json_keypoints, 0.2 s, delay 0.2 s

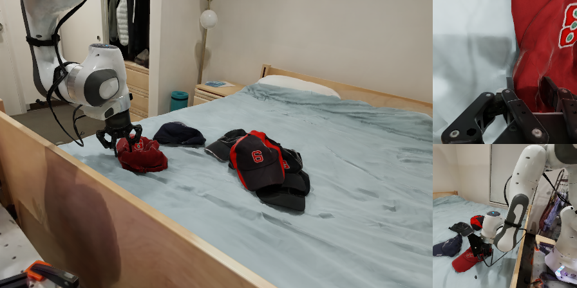R 475 168 58, 17 6 -98, 87 -48 12, 43. Camera 35 -489 480, 76 50 -42, 60 -79 14
{"arm": {"points": [454.1, 161.0, 176.0, 447.9, 183.4, 54.2, 502.1, 153.3, 61.9]}}

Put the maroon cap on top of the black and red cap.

{"arm": {"points": [450.4, 161.8, 187.8, 461.5, 174.7, 68.5, 481.0, 163.9, 71.3]}}
